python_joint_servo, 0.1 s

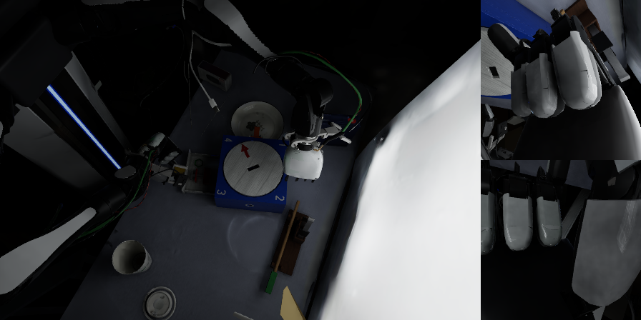R joints -33 -69 37 -134 27 -6, 215 16 61, 9 -14 -99, 54 -83 17, 23, tips 44 98 70, 47 49 75, 26 77 10, 41 75 -2, 54 74 -18. L joints -2 -90 116 -24 70 129, 528 190 159, -58 32 -75, 33 -75 -57, 21, tips 40 -95 74, 40 -47 77, 23 -72 14, 36 -75 1, 53 -72 -12. Camera 560 -223 948, -18 37 -91, 90 44 0
right.servo_j([-0.570, -1.208, 0.648, -2.347, 0.464, -0.107])
right.gripper.move(0.023)
right.move_thumb(0.044, 0.098, 0.070)
right.move_index(0.047, 0.049, 0.075)
right.move_middle(0.026, 0.077, 0.010)
right.move_ring(0.041, 0.075, -0.002)
right.move_little(0.054, 0.074, -0.018)
left.servo_j([-0.039, -1.577, 2.018, -0.412, 1.221, 2.250])
left.gripper.move(0.021)
left.move_thumb(0.040, -0.095, 0.074)
left.move_index(0.040, -0.047, 0.077)
left.move_middle(0.023, -0.072, 0.014)
left.move_ring(0.036, -0.075, 0.001)
left.move_little(0.053, -0.072, -0.012)

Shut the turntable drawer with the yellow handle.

right.servo_j([-0.609, -1.186, 0.608, -2.362, 0.451, -0.136])
right.gripper.move(0.020)
right.move_thumb(0.043, 0.099, 0.071)
left.gripper.move(0.019)
